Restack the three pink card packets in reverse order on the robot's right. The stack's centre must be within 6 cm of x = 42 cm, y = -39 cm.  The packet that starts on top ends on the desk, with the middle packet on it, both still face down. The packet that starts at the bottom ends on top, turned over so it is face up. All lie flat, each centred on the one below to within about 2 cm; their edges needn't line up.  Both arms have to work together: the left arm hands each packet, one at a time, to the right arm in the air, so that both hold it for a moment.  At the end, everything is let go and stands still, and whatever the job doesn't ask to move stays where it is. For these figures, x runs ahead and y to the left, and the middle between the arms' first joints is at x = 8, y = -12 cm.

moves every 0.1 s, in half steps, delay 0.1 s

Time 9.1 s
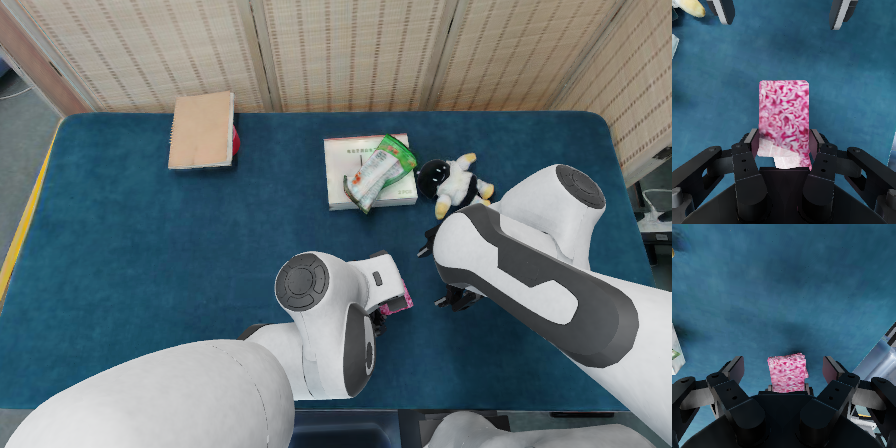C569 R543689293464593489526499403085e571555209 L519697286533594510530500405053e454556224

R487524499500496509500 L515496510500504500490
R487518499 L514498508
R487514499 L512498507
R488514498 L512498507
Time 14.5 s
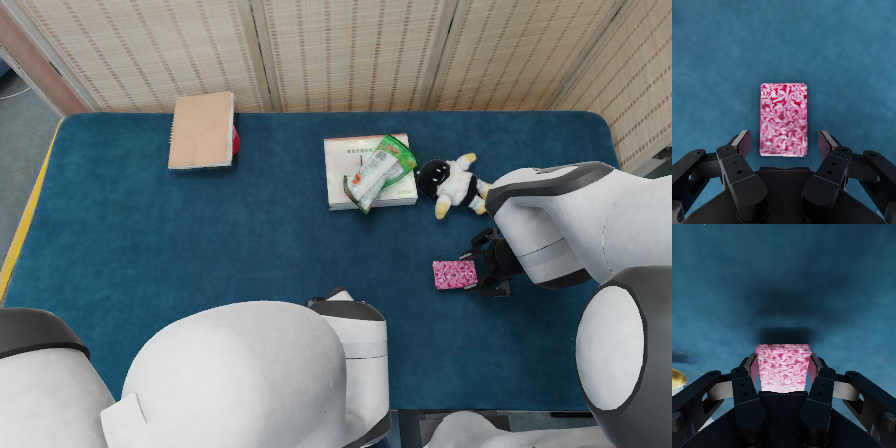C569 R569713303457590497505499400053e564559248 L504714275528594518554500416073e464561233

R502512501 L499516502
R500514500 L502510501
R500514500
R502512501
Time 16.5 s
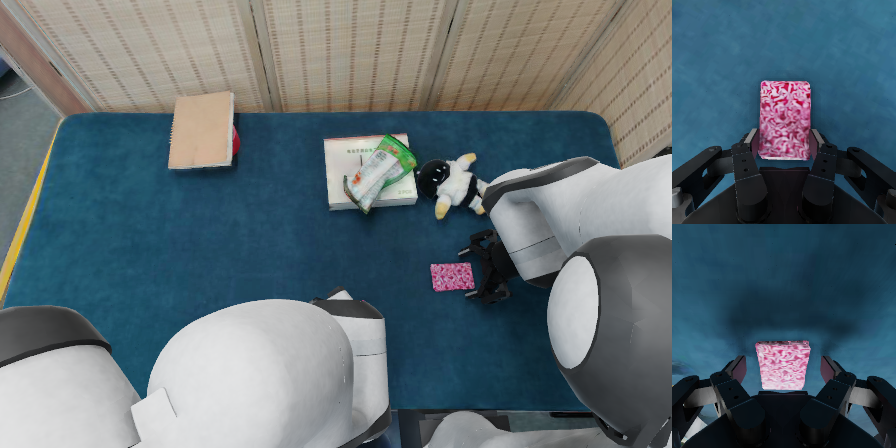C569 R569717303457590498505500400082e562561253 L504716275528594518554500416053e467562233

L500500500500500500485
hold
R496478498 L502480501
R490454497 L503462504500504500490
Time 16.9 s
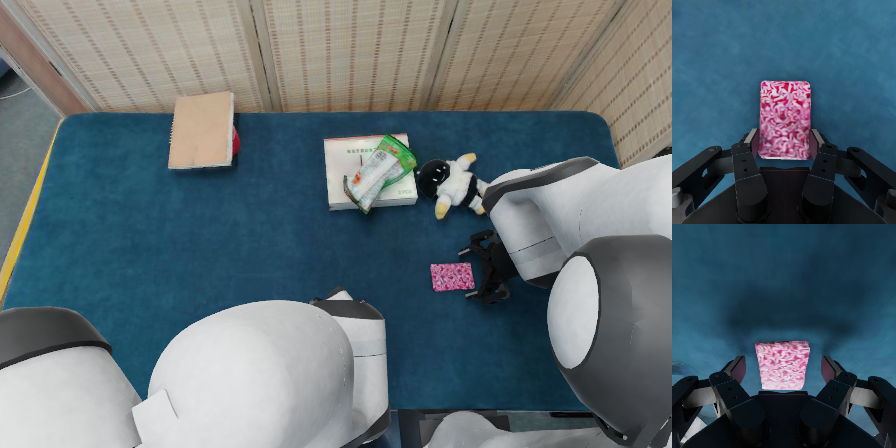C569 R569717303457590497506499400082e563560249 L504716276528594518554500416053e465561232

R464428487500492500500 L516436513502512501490
R445420476500482500500 L524428522500518500490
R434442470498480499500 L537440527500520500490e451476448
R438460475500484500500 L545448530498522499490e460482457
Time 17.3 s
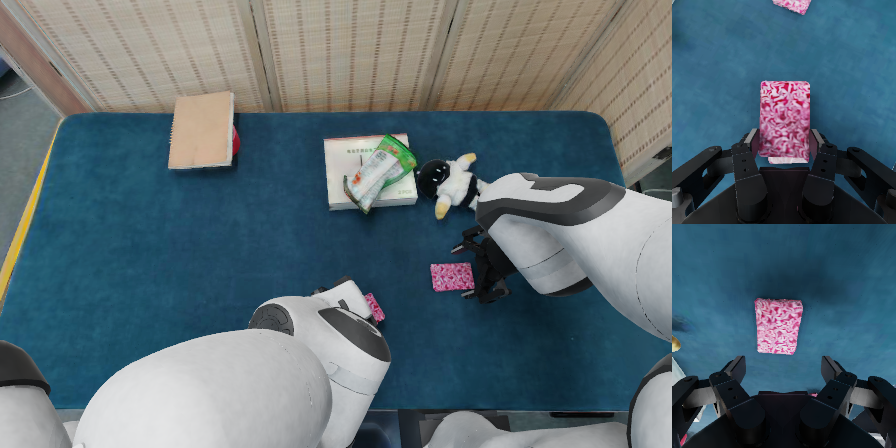C569 R559702300457590493516500401082e567555234 L507705279530594517547501412053e458558227

R446476477500486500500 L552450531498520499490e466486467
R445480479499488497500 L555462528499520502490e480494487
R448482483501490498500 L547476526499516502490
R454490484501490498500 L538488523499510502490
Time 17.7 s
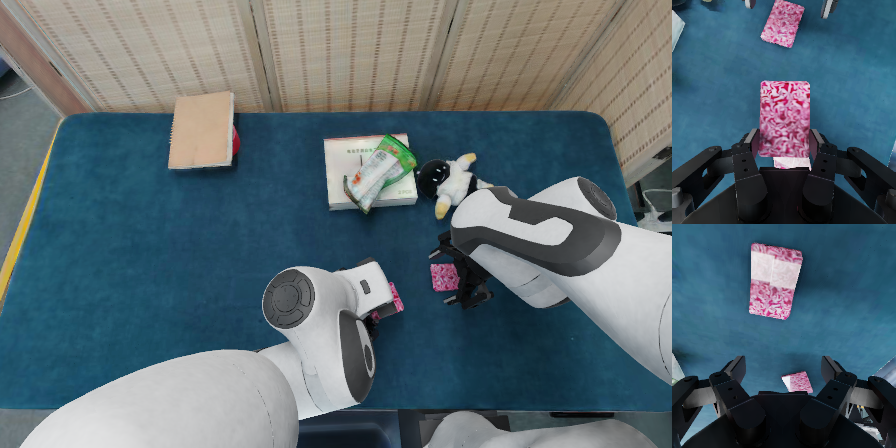C569 R549698296458590490524500403082e569554224 L516698284532594513536501407053e454556223

R466494488500492500500 L526494519500508500490
R476494494 L518498512
R479494493 L518498510
R481496494500498500500 L514500508
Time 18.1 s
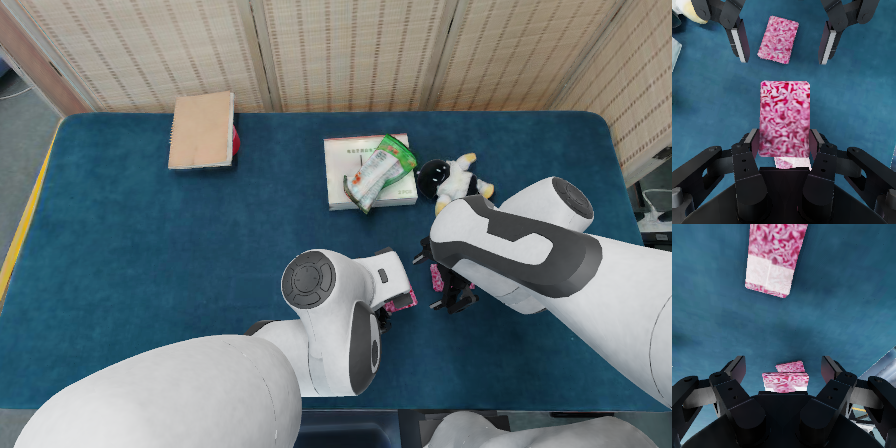C569 R542697293459590487529500404082e569554222 L521697287533594511532500405053e455556225

R481498494 L516500509
R483498498 L514500508500502500490
R486498497 L512500507
R487498495 L512500507
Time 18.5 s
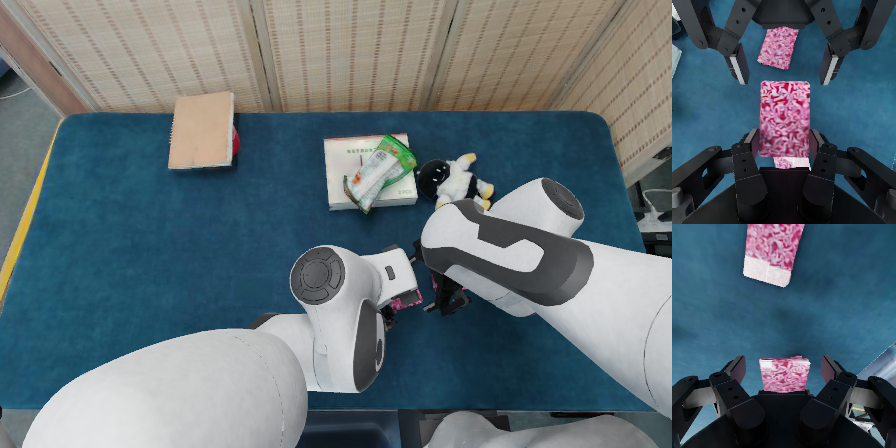C569 R539697292460590486530499405082e569554221 L524697288533594511531501405053e456557226

R484498496 L512500507
R489498499 L509502505
R496498500 L504502505
hold
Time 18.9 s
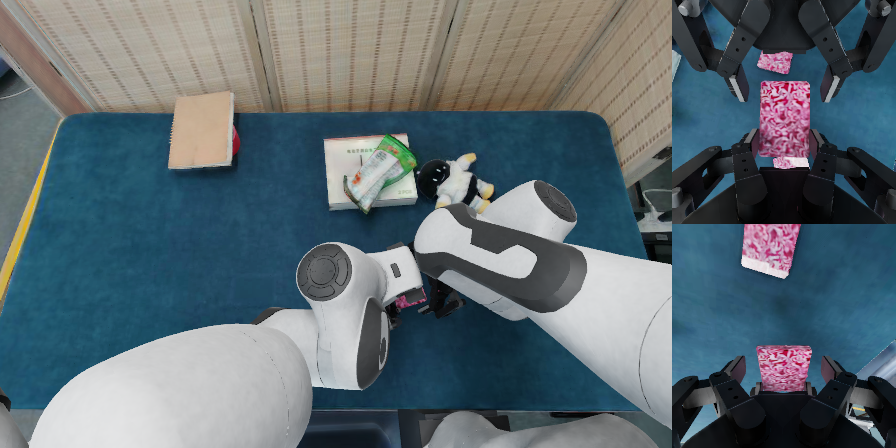C569 R537697291460590487530499405082e569554220 L525697288533594511531500405053e456557226

hold
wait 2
R502500501503500499460
R503502499501498498460
R501502498500498500460
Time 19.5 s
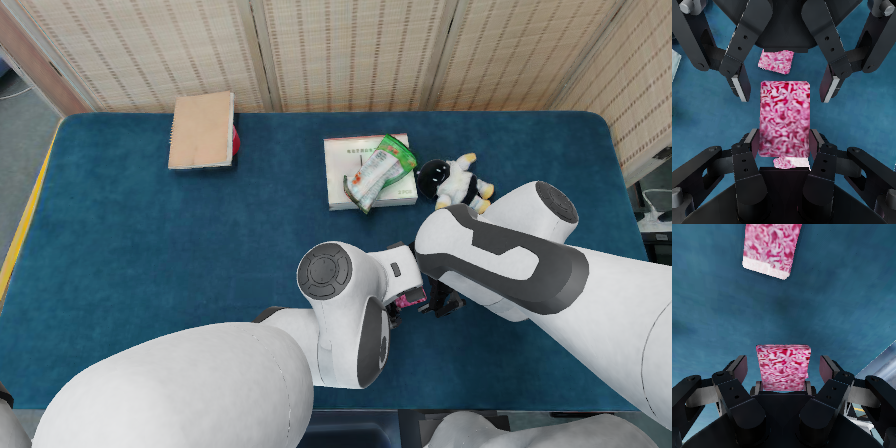C569 R537697291460591487530500405069e569554220 L526697289533594511531500405053e456557227

R498500499500500500469
R499500502500500500479
R498500499500500500485
R498500499500500500485
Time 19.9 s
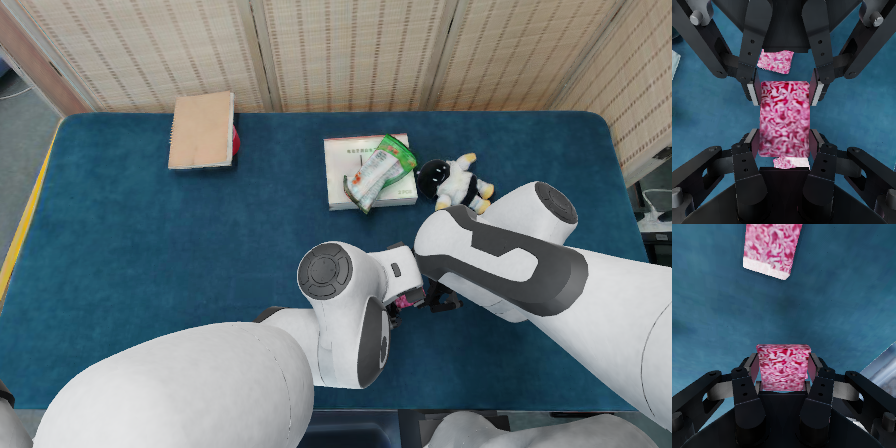C569 R537696292460591488530500405053e569554220 L526697289533594511531500405053e457557227

R498500499500500500485
L500500500500500500520
R501500498 L498500499500500500520
R516500504 L479498493499500502520
R532500513 L460500482499500502512
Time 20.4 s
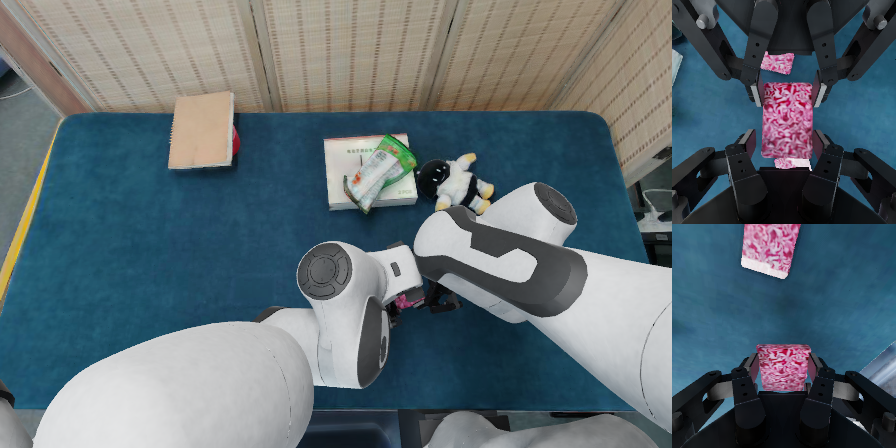C569 R537697291460591487530500405053e569554220 L525697289533594511531501405071e456557226

R556502522500506500490 L449506476492494514500
R566508525499510502490 L456512476486488525500
R571512528500512500490 L469524478483484534500
R570512527500514500490 L467530482484482537500
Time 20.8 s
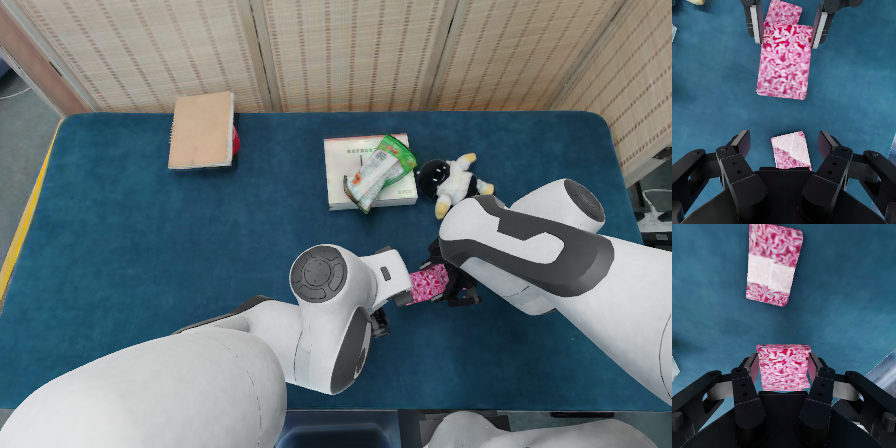C569 R550698296459591490523500403053e569554223 L517699285522597507537498407074e454556225

R567516528500514500490 L474538481484482537500
R563518526500512500490 L487540486486484533500
R540516518500508500490 L497526496492490518500
R528516515500508500490 L497520496494494515500
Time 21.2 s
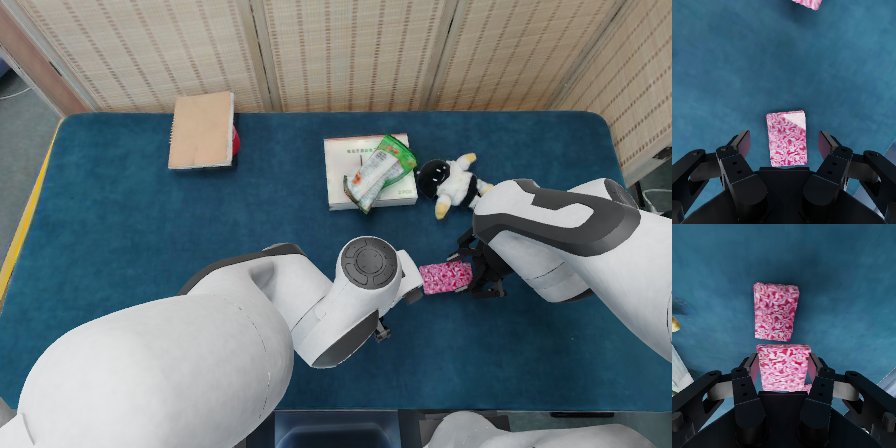C569 R562701300459591494514500401053e569555230 L514706283501600499547499412074e456558231

R525516514500510500490 L495518493494494515500
R533520514500508500490 L498522495493494517500
R527516513500506500490 L504520497494494511500
R518508512 L497514496495496509500
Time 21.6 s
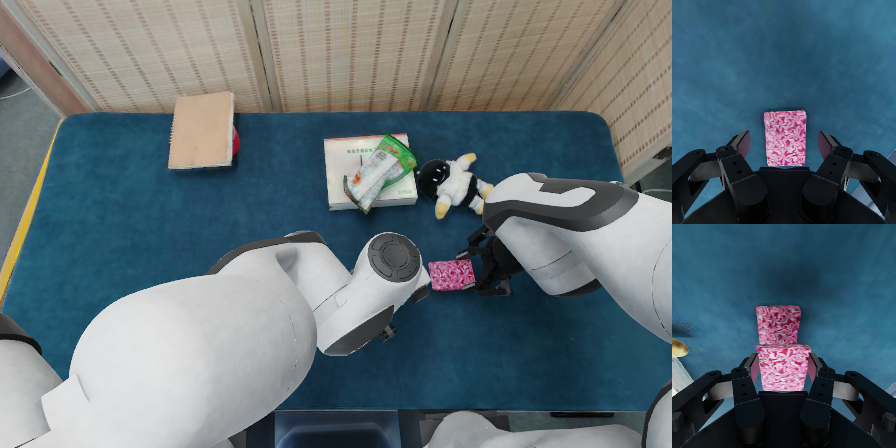C569 R566704302458591496509499400053e568555235 L514709282493600495551499414074e459560234

R512510507502504501490 L496510498498498508500
R511512506 L499512497498498508500
R511516504 L499514497499496506500
R510514508501502498490 L499514497497498505500
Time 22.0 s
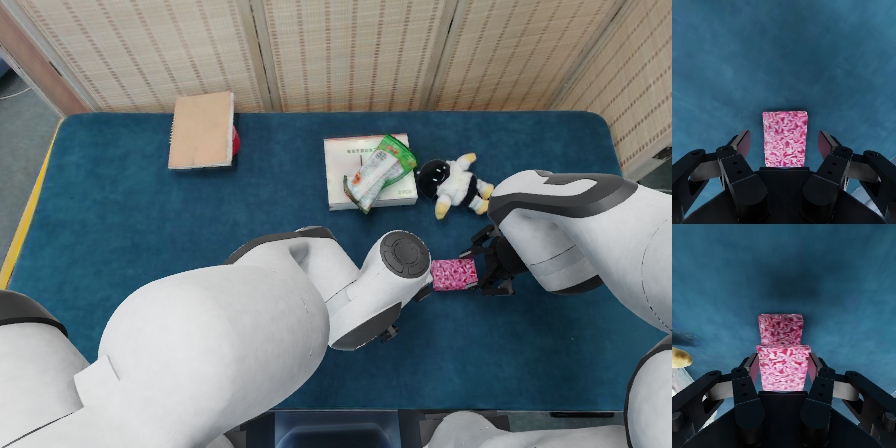C569 R568707302457590497506500400053e567556239 L514712281488599492553500415074e462562237

R510514508 L498512499497498505500
R507510504 L499508497
R504504505 L498504499
R503500504 L497502496
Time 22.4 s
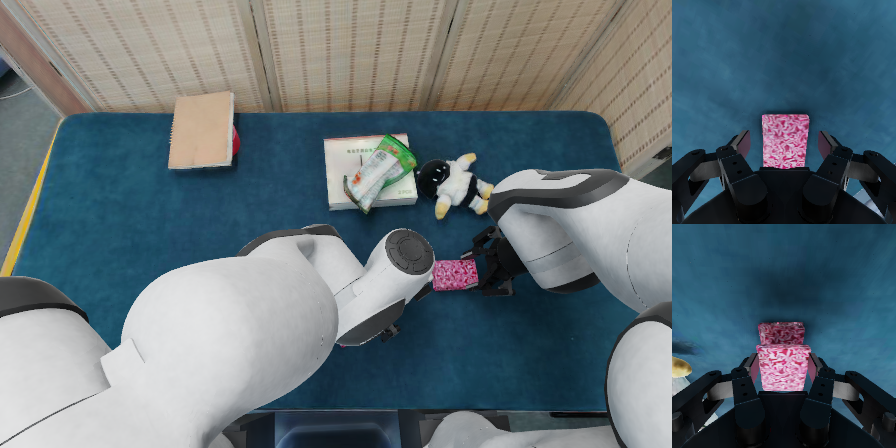C569 R569709303458591498505500400053e566557242 L514713281486599491554500416074e464563239

R503500504
hold
hold
hold
hold
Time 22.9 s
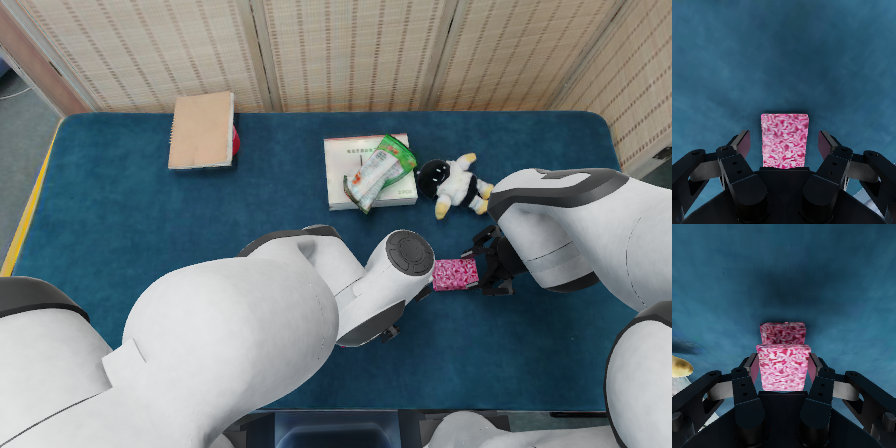C569 R569708303458591498505500400053e565557243 L513713281486599491554500416074e464563239

hold
R502512501 L500506500
R502520501 L500512500
R500526500 L500516500
R498520504 L502514501
R498510504 L502506501
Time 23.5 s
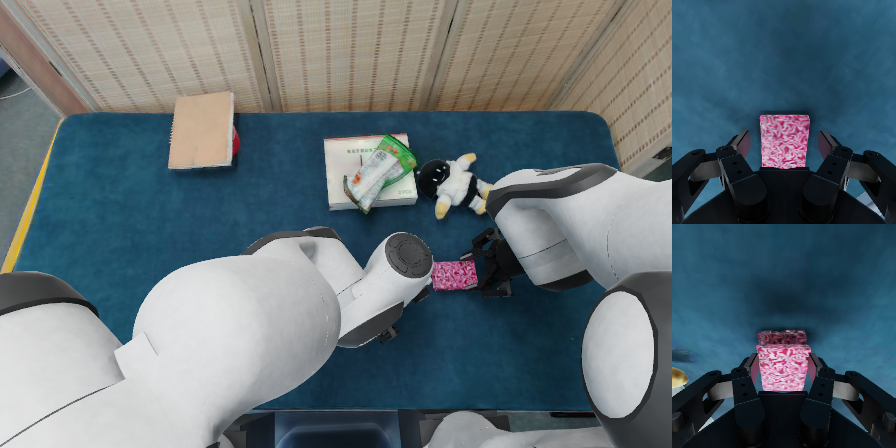C569 R569713303458591498505500400053e564559247 L513716281486599491554500416074e465564240

R499508502 L502506501
R498512499 L502510501
R498516499 L502514501
R500516500 L502514501
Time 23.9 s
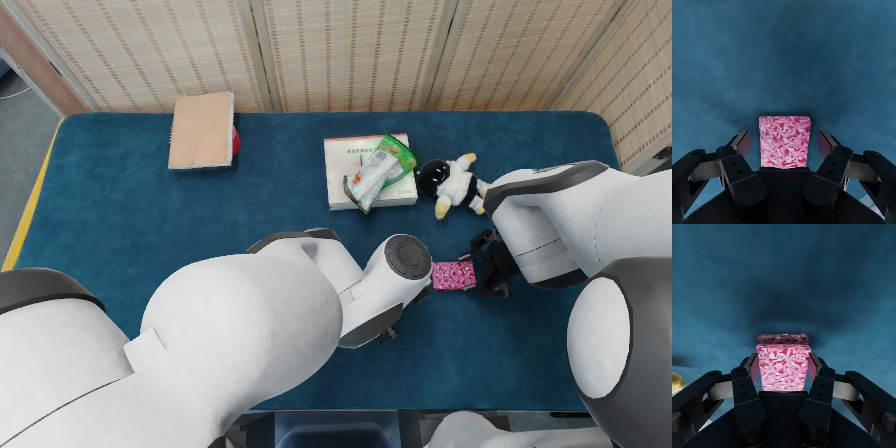C569 R569715303458591498505500400053e563560250 L513717281486599491554500416074e465564241

R501506503 L502508501
L502502501
hold
hold
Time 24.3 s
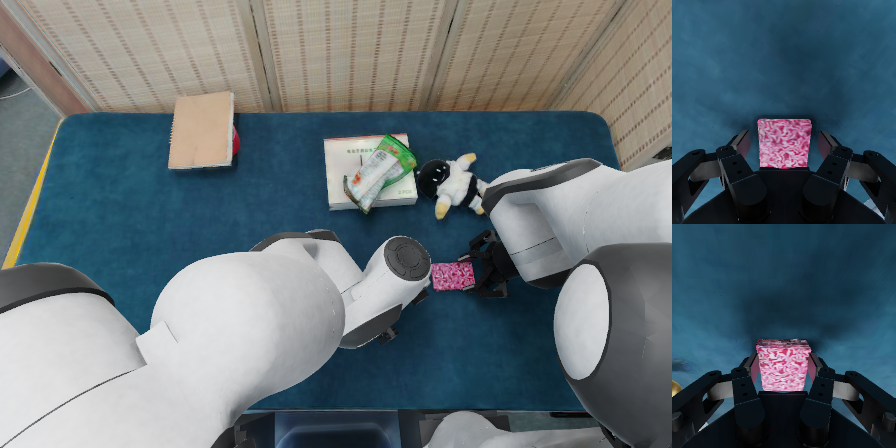C569 R569716303458591498505500400053e562560252 L513718281486599491554500416074e466565241

hold
R498498499499500502529 L501500503500500500465
R498498499499502502529 L500500500500500500465
R500498500498502499528 L500500500500500500469
R500498500500500500519 L500500500500500500478
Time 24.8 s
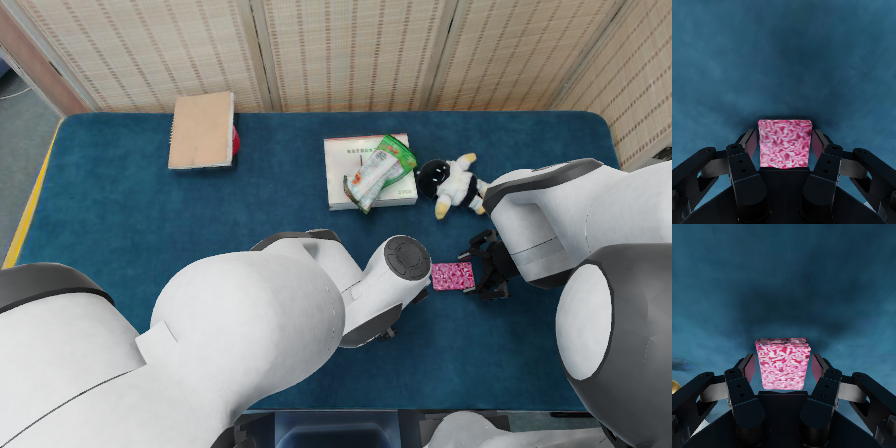C569 R569716303458591498504500400071e563560252 L513718281486599491554500416054e466565241

R498500499500500500510 L500502500500500500485
L500502500500500500485
L500502500500500500485
hold
